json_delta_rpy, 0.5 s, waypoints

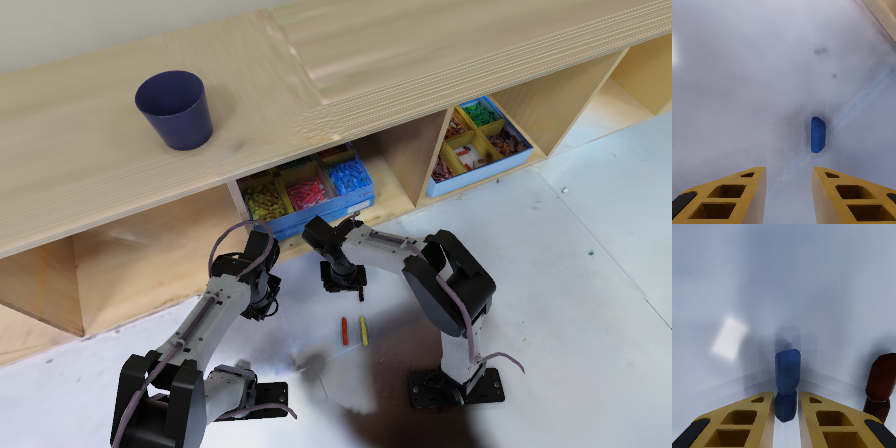R 243 -3 15, 0 1 -100, 1 -100 -1, 10. L 202 184 60, 15 4 -99, 88 -46 12, 22. Camera -99 31 913, 50 -3 -86, -6 -100 0

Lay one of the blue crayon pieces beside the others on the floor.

{"right": {"position": {"x": 4.0, "y": 0.1, "z": 2.0}, "rotation": {"roll": -0.1, "pitch": -0.7, "yaw": -0.5}, "grip": 0.00}, "left": {"position": {"x": -5.4, "y": 2.5, "z": -8.3}, "rotation": {"roll": 0.5, "pitch": 1.9, "yaw": -0.1}, "grip": 0.24}}
